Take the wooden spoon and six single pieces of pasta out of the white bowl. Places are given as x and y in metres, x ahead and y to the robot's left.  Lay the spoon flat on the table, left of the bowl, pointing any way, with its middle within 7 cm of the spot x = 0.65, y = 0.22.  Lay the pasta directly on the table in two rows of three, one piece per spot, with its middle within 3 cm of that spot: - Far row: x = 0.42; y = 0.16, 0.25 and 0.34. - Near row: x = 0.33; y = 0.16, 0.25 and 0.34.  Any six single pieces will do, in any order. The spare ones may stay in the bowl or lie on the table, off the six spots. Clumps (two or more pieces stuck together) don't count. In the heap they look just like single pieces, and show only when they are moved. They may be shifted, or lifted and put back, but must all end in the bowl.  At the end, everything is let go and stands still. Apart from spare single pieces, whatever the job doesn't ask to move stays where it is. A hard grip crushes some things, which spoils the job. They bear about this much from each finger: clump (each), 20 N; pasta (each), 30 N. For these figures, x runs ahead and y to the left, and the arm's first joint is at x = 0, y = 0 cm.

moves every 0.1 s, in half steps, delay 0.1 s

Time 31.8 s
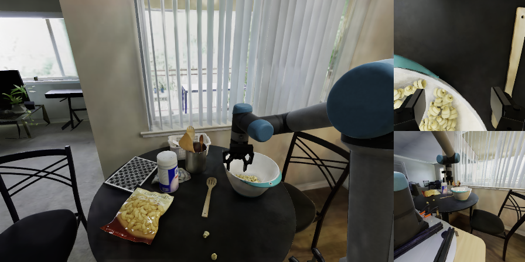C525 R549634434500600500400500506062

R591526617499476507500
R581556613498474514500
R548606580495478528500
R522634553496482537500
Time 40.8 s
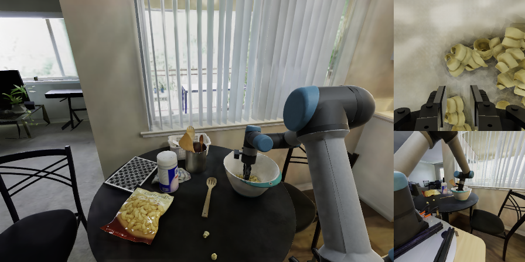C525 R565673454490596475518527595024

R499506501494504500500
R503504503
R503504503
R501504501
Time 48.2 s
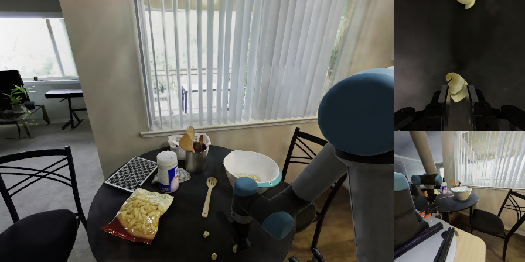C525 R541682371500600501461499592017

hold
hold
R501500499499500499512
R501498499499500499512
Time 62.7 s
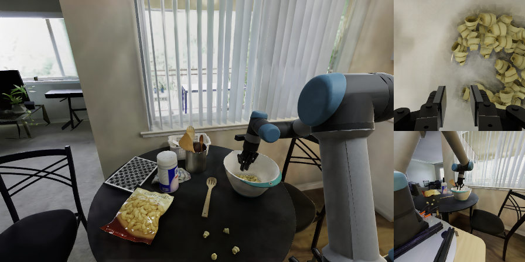C525 R563655458481598492585520548024

R490604502490506523500
R494576500494502516500
R499536499496500507500
R500518500
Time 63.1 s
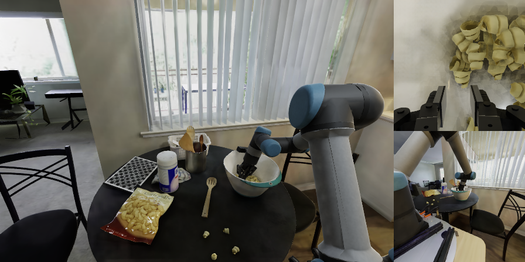C525 R561671459468594487583534543024

hold
hold
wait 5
R496522499
R491544495
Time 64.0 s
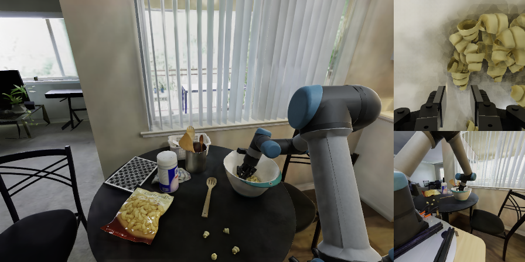C525 R561674459467593486583536543024

R488548492
R488536492
R491518495
R494510495
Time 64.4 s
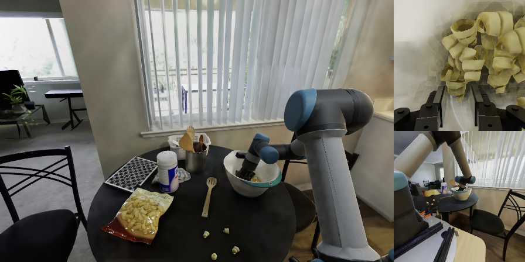C525 R560681458467593487583536543024

R496502496
R496502496
R497502497
R497502497
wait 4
R500500497500498500494
R500500497501498501494
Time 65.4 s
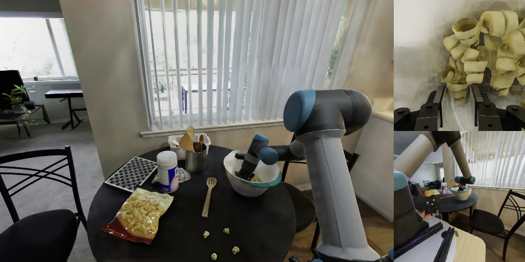C525 R559682458467593486583536543024

R500500500501498501494
hold
hold
hold
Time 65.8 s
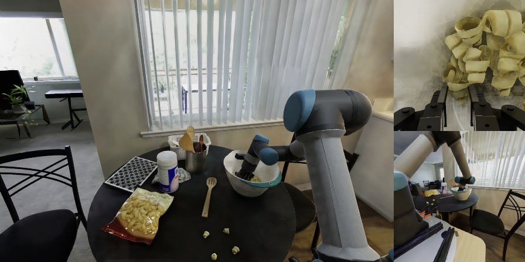C525 R559682457466593486582536543018

hold
R505492494
R509484487
R508468491501500496500
R504456498502500491500
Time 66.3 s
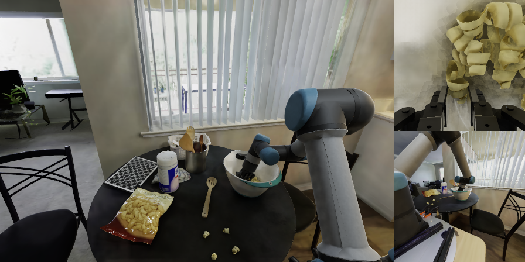C525 R560681456466593486582536544018

R497422506509500476500
R493394507516500463500
R489392509518500460500
R490412507516500468500
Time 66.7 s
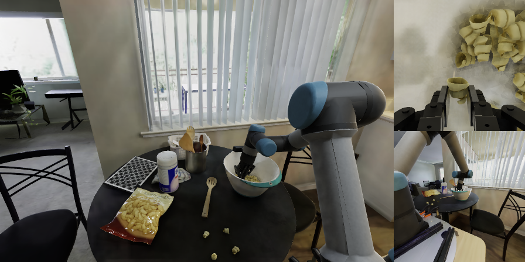C525 R560666456483598492587519545018

R493452505508500483500
R497478503504500493500
R499496501
R499496501
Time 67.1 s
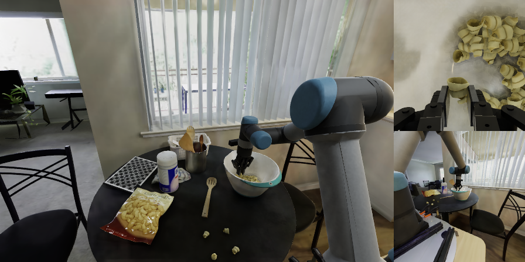C525 R559658457493600497588507546018

R499496501
R499496501
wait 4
R504470496501500499500
R511442488503500494500
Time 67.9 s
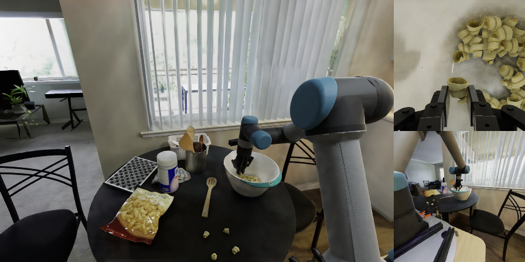C525 R559657457494600497588507546018

R520398478504506490500
R526374472504512490500
R520394428501520493500
R511432388501526496500
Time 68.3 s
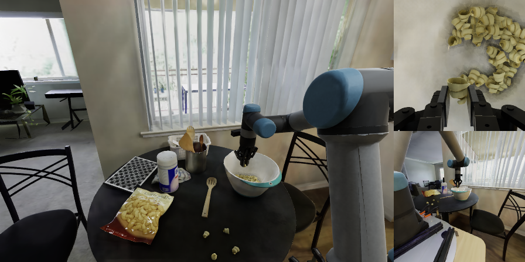C525 R562639453499600500591501542018

R501480354501528499500
R497496350501526499500
R495510346500524500500
R495508346500526500500
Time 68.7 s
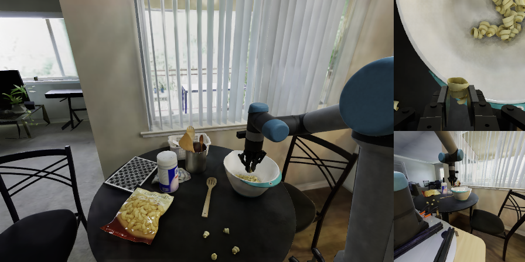C525 R563634427500600500597500526018

R497510344499526501500
R494510345499526501500
R494526347500528500500
R494542353500532500500
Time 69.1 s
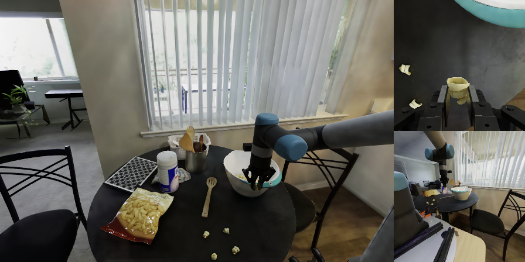C525 R562636399500600500600500510018

R496584384500530500500
R495616411499528501500
R496646445499526499500
R497652462499528499500
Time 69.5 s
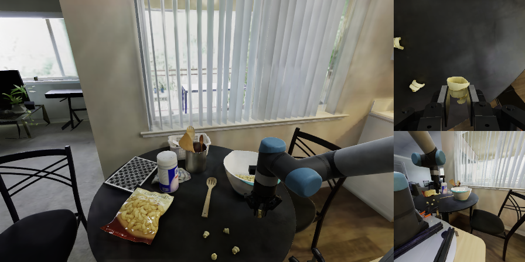C525 R561648380500600501600500493018

R499646480499520499500
R501636484499512501500
R501598490
R502568491
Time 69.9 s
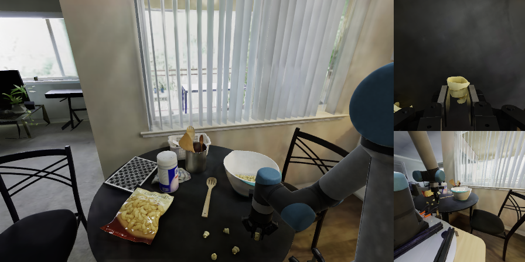C525 R560677376500600501598500479018

R501530496
R503516494
R501504496
R501504496
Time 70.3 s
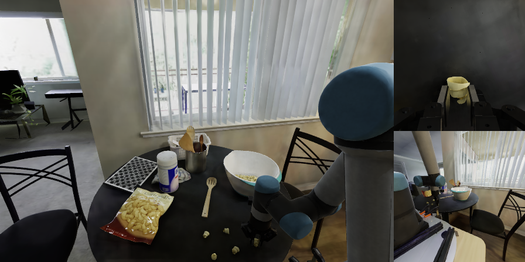C525 R560682375500600501598501479018

R501504496
R501502496
hold
hold
R500498500500500500509
